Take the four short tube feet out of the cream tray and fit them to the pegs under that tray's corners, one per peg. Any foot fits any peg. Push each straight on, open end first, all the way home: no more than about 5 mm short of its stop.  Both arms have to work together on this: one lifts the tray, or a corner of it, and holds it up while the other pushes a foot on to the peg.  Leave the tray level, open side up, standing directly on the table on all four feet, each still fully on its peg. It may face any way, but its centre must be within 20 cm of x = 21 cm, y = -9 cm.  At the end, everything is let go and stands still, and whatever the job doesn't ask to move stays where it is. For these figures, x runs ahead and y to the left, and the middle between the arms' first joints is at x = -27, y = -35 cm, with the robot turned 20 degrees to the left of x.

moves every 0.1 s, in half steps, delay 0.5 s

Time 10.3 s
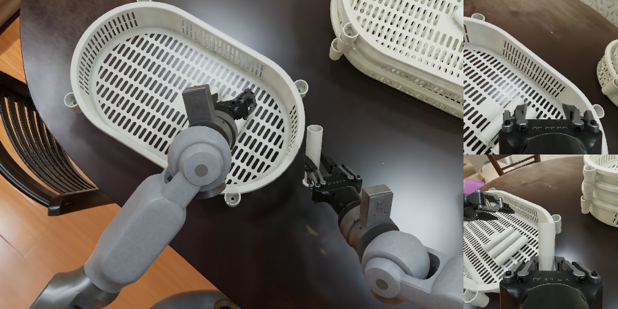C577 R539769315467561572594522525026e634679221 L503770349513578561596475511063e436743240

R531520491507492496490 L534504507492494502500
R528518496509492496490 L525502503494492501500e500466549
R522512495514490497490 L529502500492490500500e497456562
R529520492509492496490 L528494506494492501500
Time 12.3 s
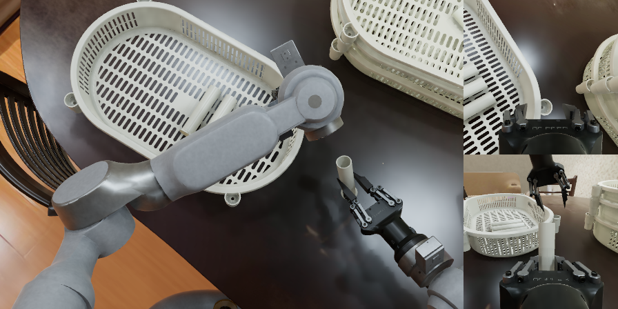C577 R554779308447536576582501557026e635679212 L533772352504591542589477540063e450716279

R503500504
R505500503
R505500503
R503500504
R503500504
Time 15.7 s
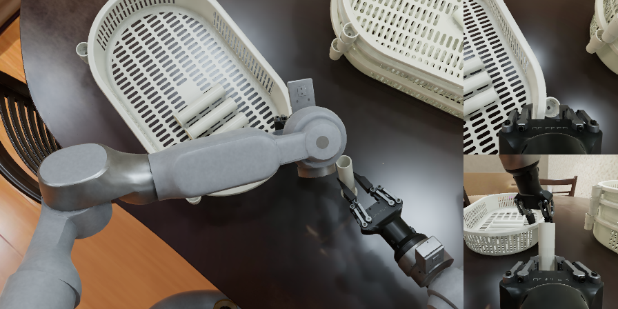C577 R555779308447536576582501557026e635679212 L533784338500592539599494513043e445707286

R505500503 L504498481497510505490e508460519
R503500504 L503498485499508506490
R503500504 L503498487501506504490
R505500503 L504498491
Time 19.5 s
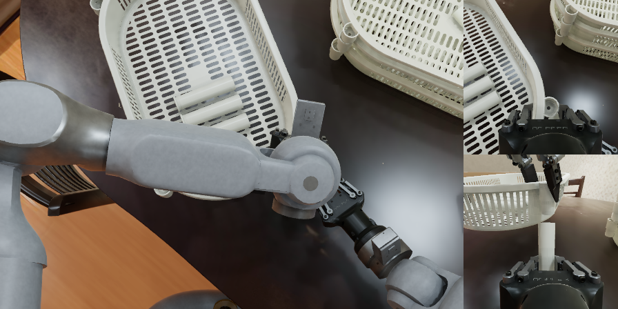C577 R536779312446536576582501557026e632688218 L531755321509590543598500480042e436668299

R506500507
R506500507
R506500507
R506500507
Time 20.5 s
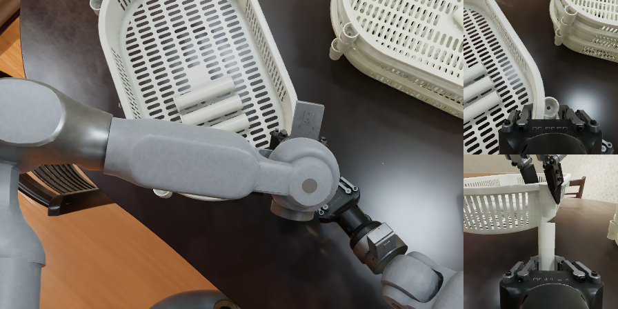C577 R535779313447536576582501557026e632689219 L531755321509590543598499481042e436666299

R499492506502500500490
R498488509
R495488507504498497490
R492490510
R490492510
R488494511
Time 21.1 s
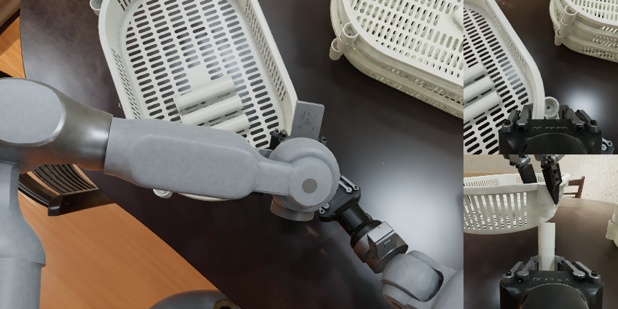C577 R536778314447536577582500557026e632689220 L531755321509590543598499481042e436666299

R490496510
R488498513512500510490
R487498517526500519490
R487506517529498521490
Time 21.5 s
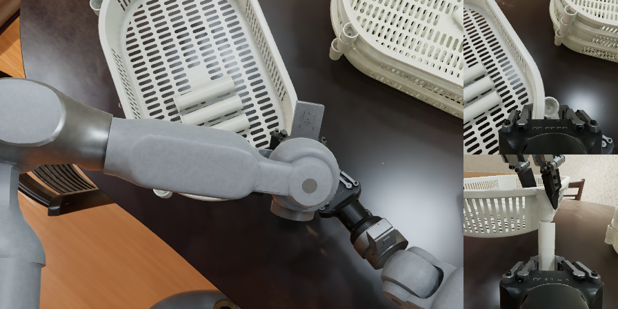C577 R535777316447536577582498557026e631689220 L531755321509590543598499481042e436666299

R491508516529498521490
R495504513526500515490e468566492
R496502509519500512490e471570457
R499490504512500510490
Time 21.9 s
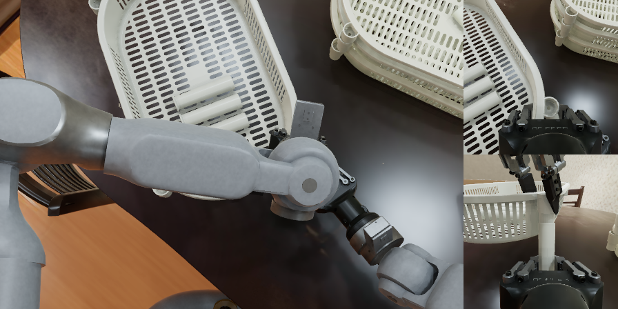C577 R532775319445523580582499557026e629694222 L531755322509590543598500481042e436666299

R500482502509502506490
R498476502505500503490
R498478498
R498474498502500502490e501504473
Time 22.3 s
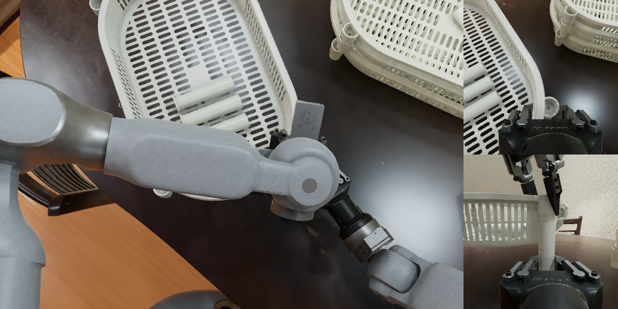C577 R530774321442503581581498558026e624704223 L531755322509590543598499481042e436666299

R496470501e498508470
R496484501
R494492501
R494498501 L496502501
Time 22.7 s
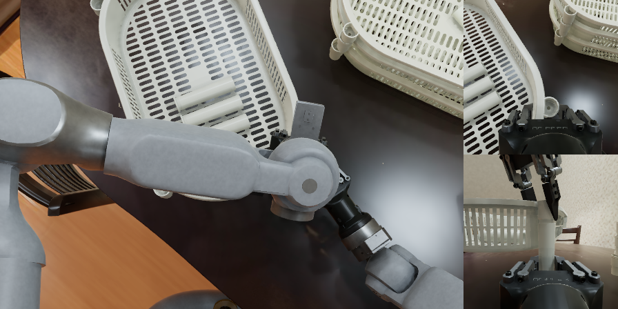C577 R531771322442498582582498558026e622710215 L531755321509590543598499481042e436666299

R494500501e488520480
Re490518480
hold
hold
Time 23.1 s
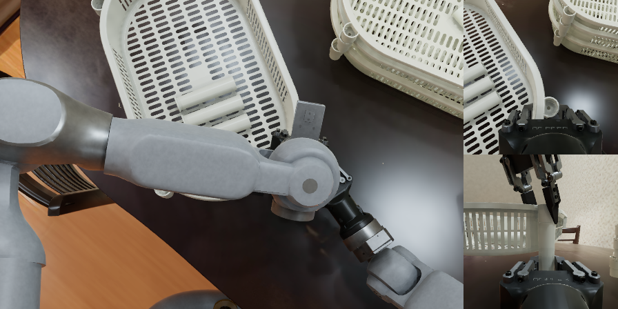C577 R531770322443497582582498557026e622711211 L531755321509590543598499481042e436666299

hold
hold
hold
R500498500500498502518
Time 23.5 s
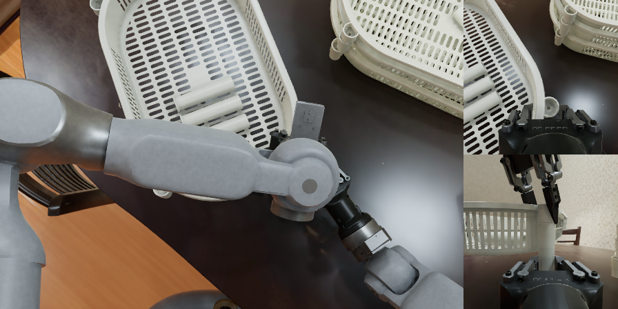C577 R530770322443496582582498557026e620713210 L531755321509590543598500481042e436666299

R500498500500498502518
R500498500500500500515
R500504500500500500505
hold
R500504498
R500504498
R515504474
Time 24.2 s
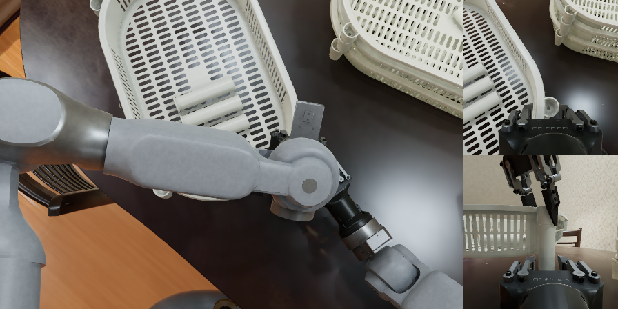C577 R530769322442495581581499558040e620713210 L531755321509590543598499481042e436666299

R533504452
R538508445
R532504448
R518502470 L500516512501490494490
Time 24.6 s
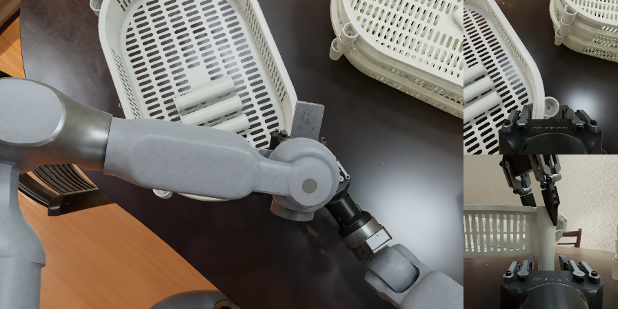C577 R530769322442494581581499558043e620713208 L531755321509590543598499481042e436666299

R508504490 L501532524501478485490
L497540525499474486490
R497502496 L497534523500478488490
R497502496e489510476 L500524520500482490490
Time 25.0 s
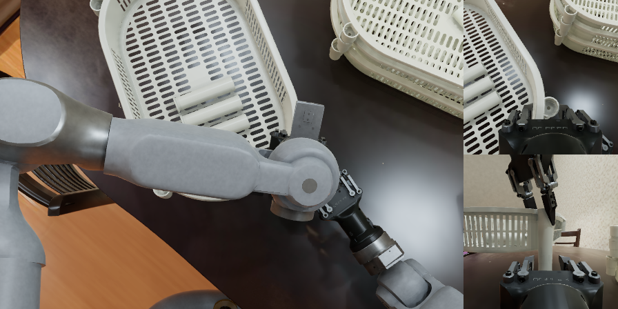C577 R536769313442494581581498558043e622711202 L531755321509590543598499481042e436667299

R497502496e486514470 L497520515501486494490
L500516510501490496490
L502516508499494496490
R497502496 L501514506499494496490
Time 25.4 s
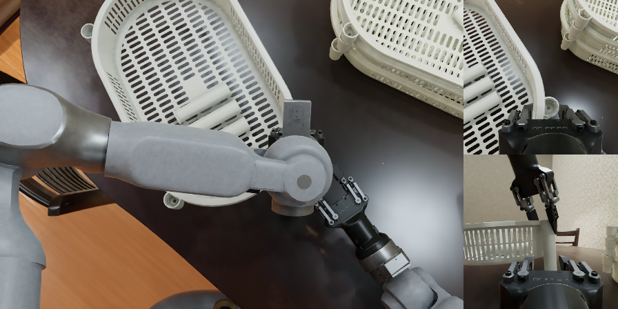C577 R538770312442495581582498558043e621711197 L531761325511589545599491494042e435672298

R497502496e487510476 L501514504
Re484514473 L500516502
L500514502
L502508500500500500521
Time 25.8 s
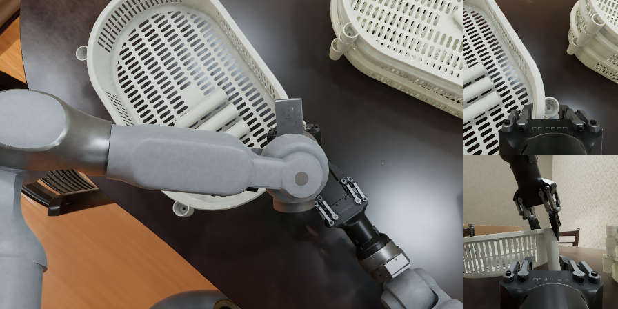C577 R538769312442495581582498558043e619713193 L531765328511588546599486503042e434676298

L502502500502500500521
L502500500500500500518
L503502495498500500506
L503502495
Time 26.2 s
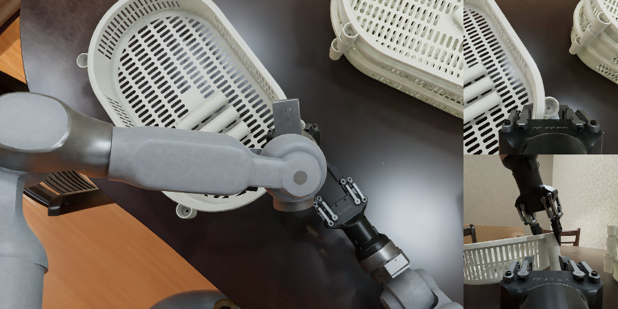C577 R537770312442495581581499558043e618715191 L530768328511588546599485505042e434677297

L503502495
L502502498
L502502498
L502500498
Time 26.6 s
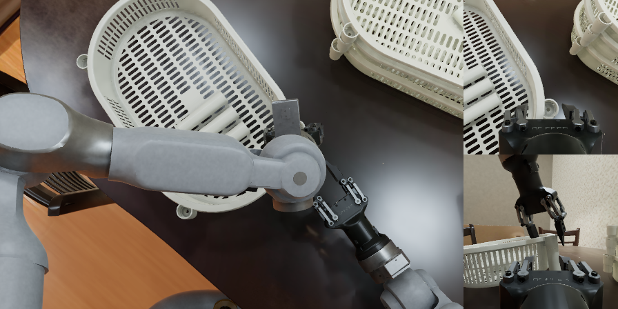C577 R537770312442495581581499558043e618715191 L530768329511588546599485505061e434678297

L504500497
L504500497
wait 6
R500500500500500500493 L498492498
R500500500500500500493 L496484499
R500500500500500500494 L491472496
Re485512479 L486464493
Re482516473 L480464484500510502500
R505498503 L477470478499522504500
R509490504490506502500 L470480474499530506500
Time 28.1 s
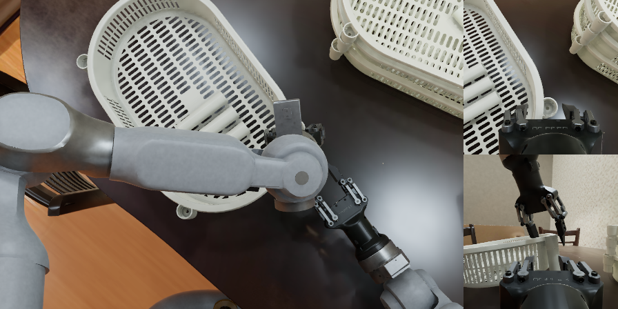C577 R537770312442495581581499558038e617715190 L531767328511588546599485506062e434677297

R511484506482508504500 L467488470500536508500
R519468510475512507500e519464474 L464496467498538509500
R526464515469514507500e525456474 L467498468497538507500
R518450519471514508500 L465500469499538506500
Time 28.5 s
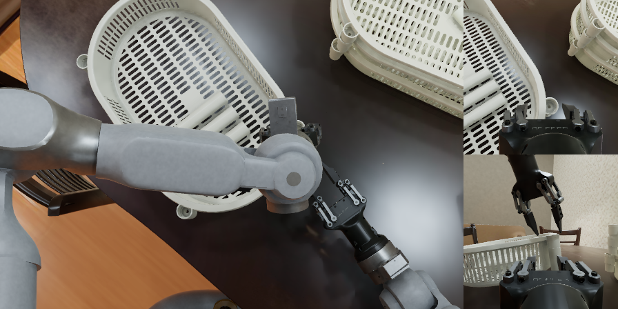C577 R537770311442495581581499558036e616715187 L527760326513589545599487498062e429672297

R508444521471514506500 L463502469499538504500
R488446519471516506500 L462504467499538504500
R475446519471516506500 L461504469501536504500
R461454516471514508500 L462504467500538502500
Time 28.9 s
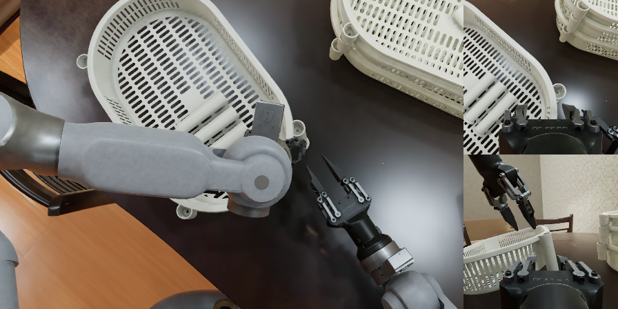C577 R541767313449510585586513550036e620710185 L521758320519590539596492472062e418667296

R459454519473514506500 L463504469498538502500
R452464516473516506500 L461504469498536502500
R450464517475518507500 L461504471500536500500
R446472513473518508500 L459506470500536500500
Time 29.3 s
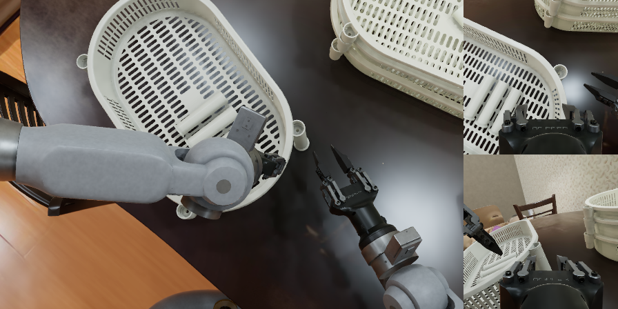C577 R541760317459530586590528533036e623705185 L514758314527591533584494446062e407663292

R444476514473518506500 L459506470502536500500e462460473
R444480514473518506500 L461506469502536500500e468450476
R444486514473518508500 L457506470502536502500
R446492513475520505500e419556599 L457506472502536500500
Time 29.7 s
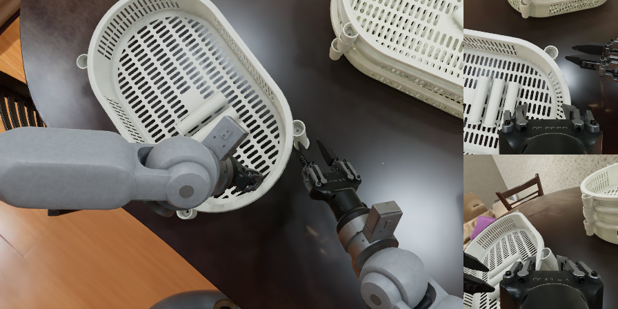C577 R534756319467546582592535517036e619712189 L508759309534591525568495427062e397660288

R448500513473520506500e427538609 L459506472504536497500
R450504513472520504500 L457506472504536497500e478454474
R451508512472522504500 L459506470504536497500e490444480
R447514509473520506500e601338738 L456508476508536498500
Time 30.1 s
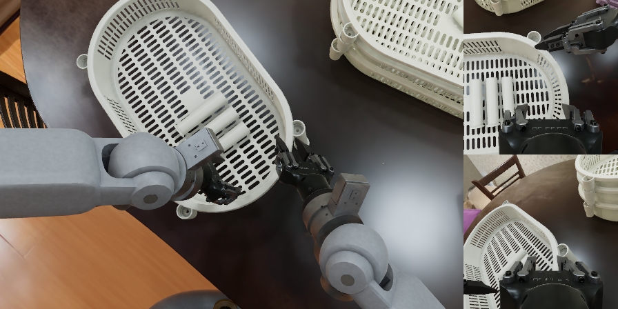C577 R524755320477563574592539495036e602731201 L502760304540590516546496411062e389654282

R477516517474522493500e586298735 L458510474505534497500
R484520522474524493500e517332680 L460512474505534497500
R478518523476522495500 L459514478507534496500e485482479
R471522516475524499500 L463518481509534496500e488488484
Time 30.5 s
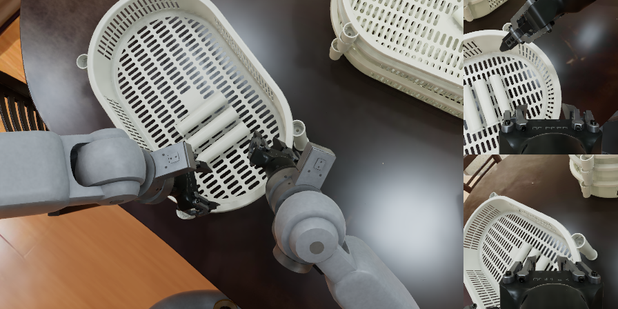C577 R513756321484577561587540472036e588736224 L494760298546589507519498402062e382648276

R466526511472526502500e448450566 L468520486511534496500
R474528514476524501500e453464551 L480518490507528496500
R479526515482522502500 L489514496506518499500
R483524508484518501500 L494512499506514499500
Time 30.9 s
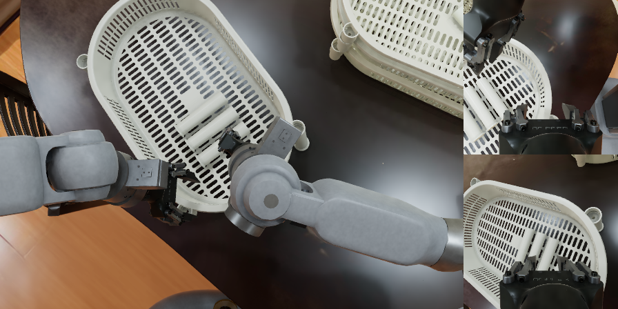C577 R502761321491590543579533448036e596706264 L486762292550587498488505401062e379643271

R489520504484516501500e478480521 L495508495502508500500
R493516504486514503500e486474519 L495506497
R500512510490512500500 L497504496
R497514505490512500500 L497502496
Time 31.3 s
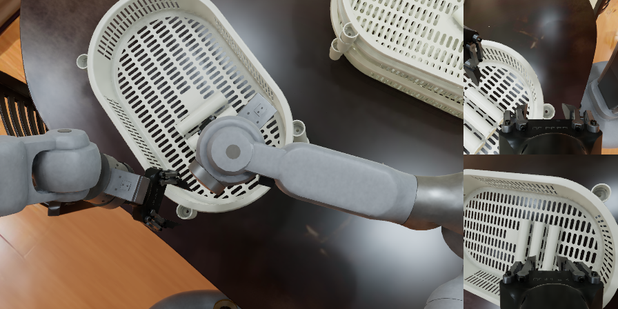C577 R495766322495596528569524431036e587698275 L482765290551586494468512406062e378642270

R497510505492510502500 L497502496
R498510502494508501500 L497502496
R500512502494506501500e495492505 L497502496
R500512500494504501500e497492505 L497502496
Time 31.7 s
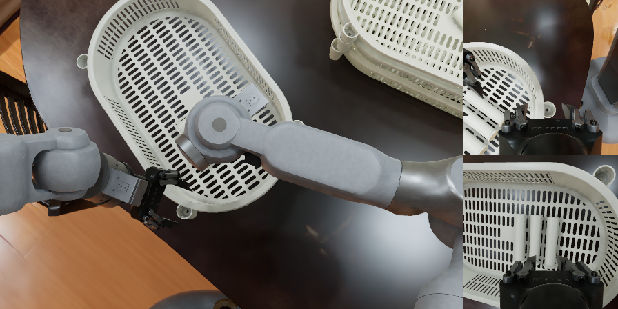C577 R493770322495598519562517423036e582697278 L482766290551586493465514407062e378642270

R506504507
hold
hold
hold
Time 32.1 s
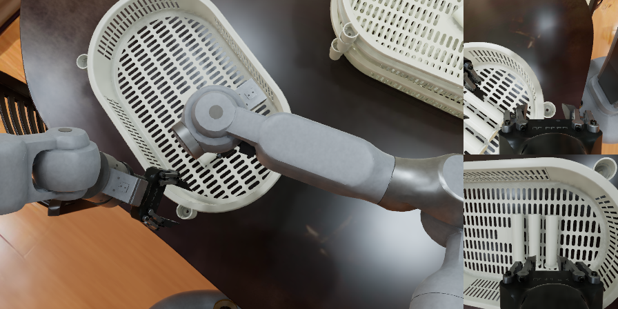C577 R492772322495599515558515420036e581697278 L482766290551586493465514407062e378642270

R511526506495502495500 L500512500
R518550508490500492500 L502524502500500498500
R515542505493500495500 L502518502
R513536503495502497500 L503520504
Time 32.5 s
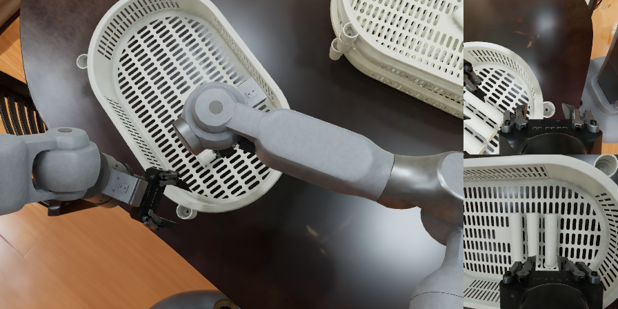C577 R492773322495599513557514419036e580697279 L482766290551586493465513407062e378643271

R513538503495502497500 L507526505
R513536501 L505524503
R508528500 L505520505
R504524501 L507520505
R506522501 L507520505
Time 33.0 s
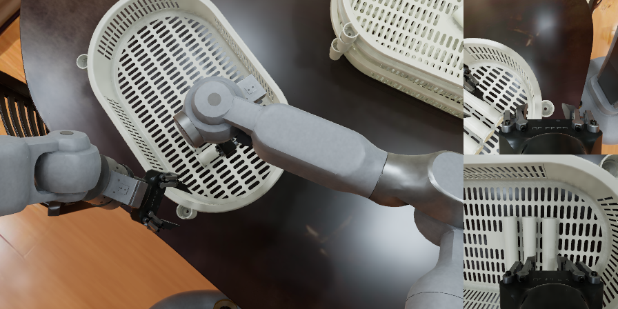C577 R494780323498600509558508419036e578699279 L482770290552585493465513407062e379644272

R504518501 L507516505
R504512501 L505510505e500514502
R504510501 L505510503e498514502
R502508502 L503512504
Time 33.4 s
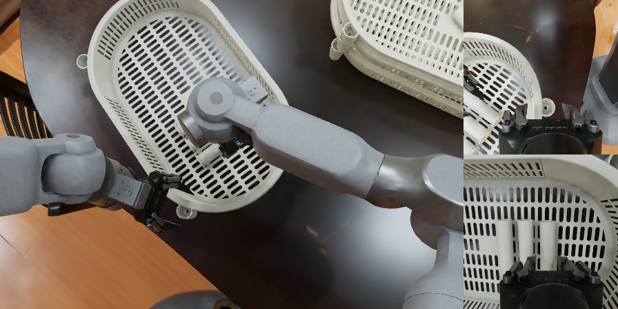C577 R496787324499600507557506418036e577701278 L483775290552585493465513407062e381647274

R504510501 L503514505
R502506502 L505508505
R502504500 L505504503
L505502503
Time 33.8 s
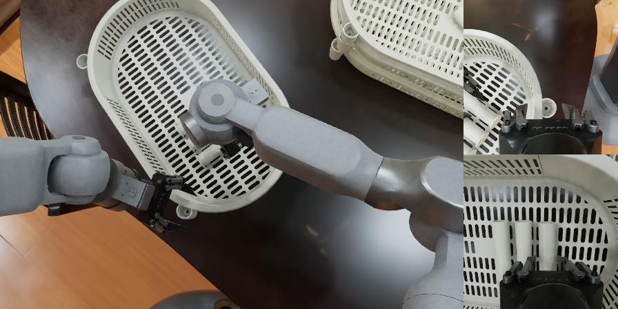C577 R496789324499600507557506418036e577702277 L484778290552585493465513407062e382649276

R502502500498500500464 L505500503500500498460
R502502500498500500464 L505498503500500498460
R502502500500500500474 L503500504500500500460
R502502500500500498474 L502500500500500500460
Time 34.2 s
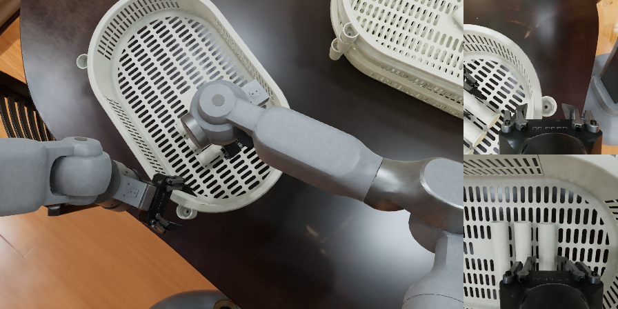C577 R497790324499600507557506418036e577702277 L484780290552585493465513407062e383651277

R502502500500500498474 L502500500500500500460
L502500500500500500460
hold
hold
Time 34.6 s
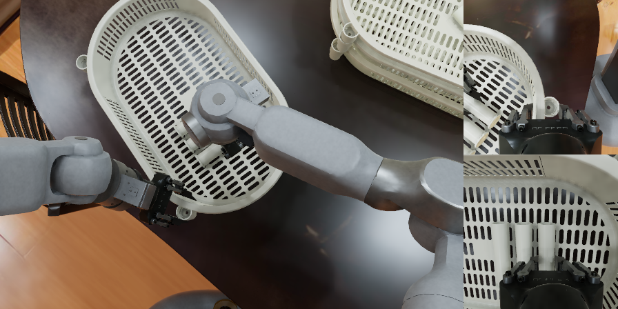C577 R497790324499600507557506418027e577702277 L484780290552585493465513407042e383651277

hold
hold
R504482499
R506462499
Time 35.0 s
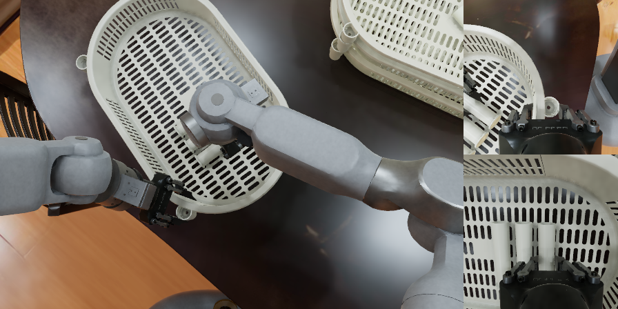C577 R497790324500600507558506418027e577701278 L484780290552585493465513407042e383651277

R509440502503498504490 L502492502
R515428501505496503490 L502484502
R521428502505496503490 L502482502
R520430500511490504490 L505474505
R529432500517484505490 L508464507
R530432498519480504490 L510460510
R516454501513488503490 L508474509
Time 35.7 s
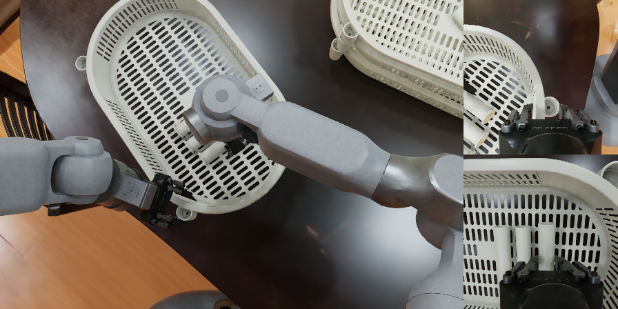C577 R500783324500600507558506419027e580699278 L484779290552585492465513407042e383651277

R516456501513488503490 L514476509502498500490
R529446500517482503490 L520470508502494500490
R539434502521482502490 L527462511502494500490e495496495
R520456500513488501490e539462484 L518474507
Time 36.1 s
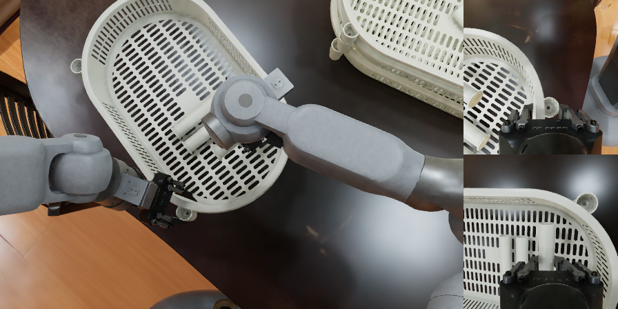C577 R507768324498599517565514425027e591692276 L485774290551585492465512407041e382648276

R522458497513488501490e541460479 L520480508502492500490
R536450499518484500490 L524480507500486500490
R546442496520482500490 L534474507500486500490
R525462495513488501490 L524484507500492500490
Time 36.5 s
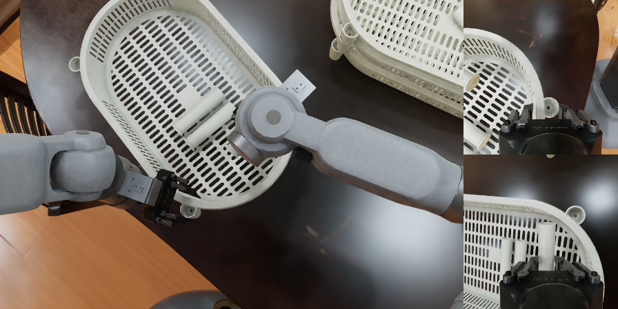C577 R512760325495597525571521432027e600687272 L487770290551586493468511406041e382646275

R528464496513488501490 L526486507502492500490
R542458493516484499490 L531486510500484502490
R554450495520484498490e559464430 L538480506500484502490
R529466494514490499490e538472455 L524486505500492500490
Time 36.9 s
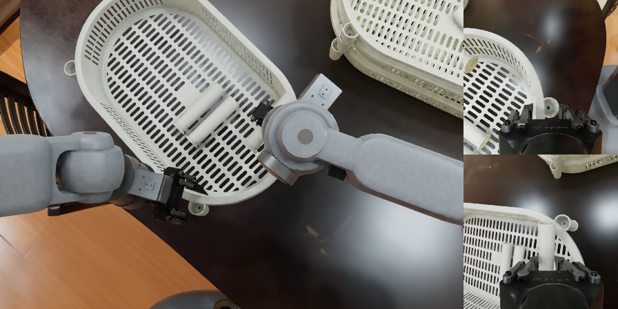C577 R521749325492593536578528444027e611680265 L492765291550586497477510403041e382647276

R536478488512490498490 L524488507500492500490e526482517
R550480483516484499490 L533490510500486502490e538478525
R567478480520484496490 L537486513503486504490
R537488482510490498490 L522488510502492502490
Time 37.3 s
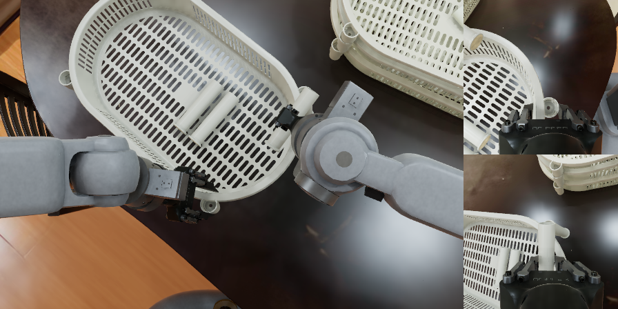C577 R529741325489588545583533455027e620676254 L497763292549587501487509401041e386646278

R529512473510490498490 L524490509502492500490
R536528468516484497490 L531490510500484502490e548472523
R547544451513482495490 L540488508500484502490e561462528
R531550451515484493490 L536486515503486504490
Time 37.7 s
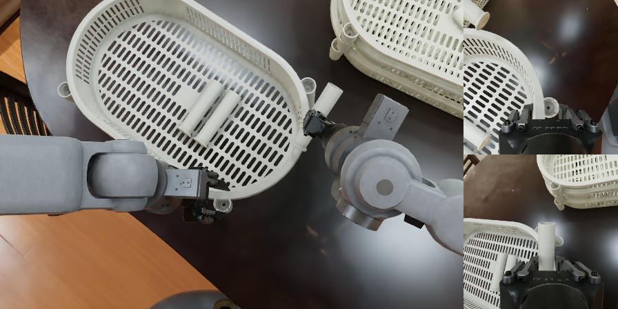C577 R540737323487583555587536467027e629671240 L503762293547588504496507400041e391644282

R516560450515484493490 L536490515500484502490
R503566446511482496490 L540488514500484502490e555474519
R504544462505490497490 L525492511500490502490e551458512
R496544462505490497490 L522490518504492501490
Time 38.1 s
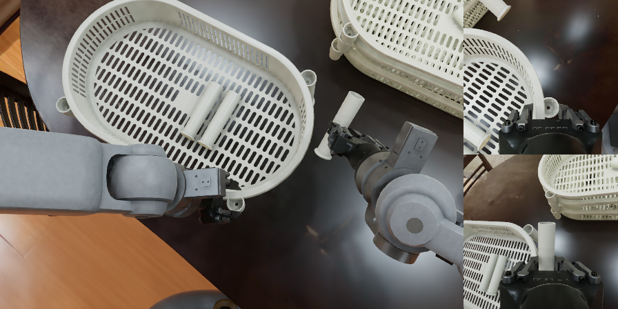C577 R548741319483577562591536480027e635670223 L509760293545589508505506400041e399642286

R488548462513486495490 L526492519502484502490
R489568447511484492490 L539490512500484502490e557474510
R493546465505490495490 L525492511500492502490e552464505
R490544463505490495490 L523490520504492501490
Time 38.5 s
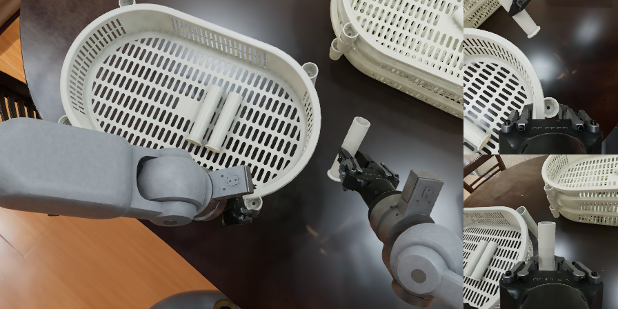C577 R552752312481571567594532492027e637668211 L515759293543590510515504401041e409639290

R480546463513484493490 L528492519502484502490
R477564448511484492490 L541490512500484502490
R487544466505490495490e496524501 L527492513502490500490e533490503
R482542463505490495490e496528501 L521492514502490500490e529490502
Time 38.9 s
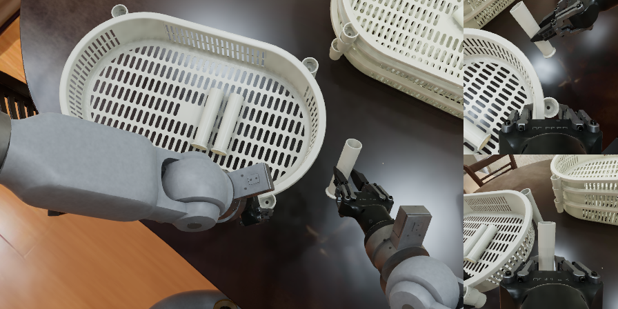C577 R551761305478566572596528503027e637670209 L521758294540591513523504403041e418635292

R474538463512484491490 L521492514501484504490
R469552449510484490490 L530490514500484502490
R481536467507490492490 L523492514502490500490
R476528472503490493490 L513496514502492500490
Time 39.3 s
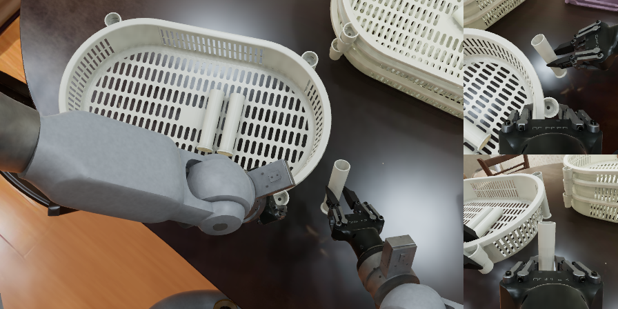C577 R547770298475561575597521515026e636674210 L526757295537591516533503406041e426633293

R473518479507488492490 L512494510502492500490e505514505
R470520476507488492490 L512494510502494500490e503516505
R477516480505492495490 L510496508500494500490
R480512484503494495490 L506496511
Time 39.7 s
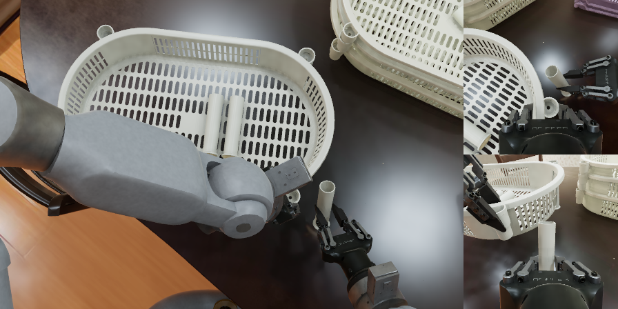C577 R543777291471556577596513526026e635680212 L529757296533592519542503409041e432633294

R488508490504496497490 L506494509
R487504497502496500490 L504496507
R489502504 L502496508e495512503
R485500507502496498490 L502496508e495514503
